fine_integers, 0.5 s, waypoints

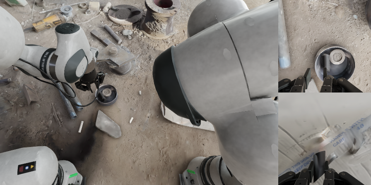R 403 -390 68, 1 0 -100, -75 -66 -1, 24. L 388 190 110, 0 0 -100, 50 -87 0, 29. Camera -1 3 759, 49 -5 -87, -3 -100 4
40339,-38968,6833,-28642,12848,-195,2423,38810,19048,10985,-30354,-8081,-41,2922

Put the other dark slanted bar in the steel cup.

39970,-28010,8901,-29389,11313,-47,0,38850,30613,11832,-30355,-8065,-46,2919
